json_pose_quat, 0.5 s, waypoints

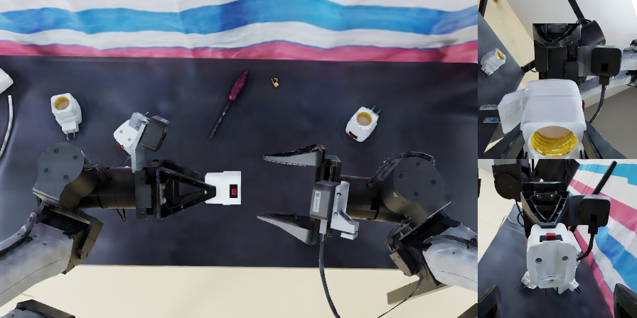R 203 -15 199, 10 99 1, 86 -9 51, 80. L 203 72 199, 1 -100 0, -50 0 87, 36. Camera -7 13 855, 36 2 -93, 1 -100 -2
{"right": {"position": [0.203, -0.015, 0.199], "rotation": [0.321, -0.381, -0.592, -0.634], "gripper": 0.080}, "left": {"position": [0.203, 0.072, 0.199], "rotation": [0.684, 0.683, -0.180, 0.184], "gripper": 0.036}}

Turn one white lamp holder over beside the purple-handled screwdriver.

{"right": {"position": [0.202, 0.028, 0.197], "rotation": [0.348, -0.352, -0.613, -0.616], "gripper": 0.079}, "left": {"gripper": 0.000}}
